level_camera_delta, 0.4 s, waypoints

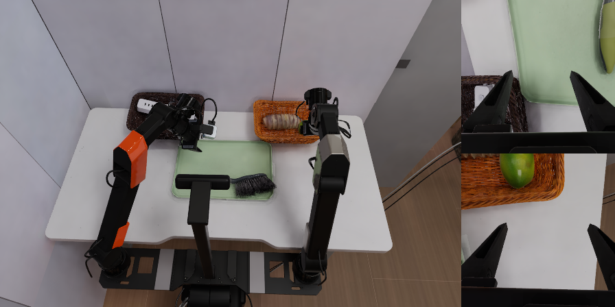R 322 915 713, 29 85 43, 96 -28 -10, 95. L -102 945 688, 38 89 25, -12 32 -94, 67. Camera 1090, 0 83 56, 100 0 0

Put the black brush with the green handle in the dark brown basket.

R500500500500500500501 L579557409463501496484
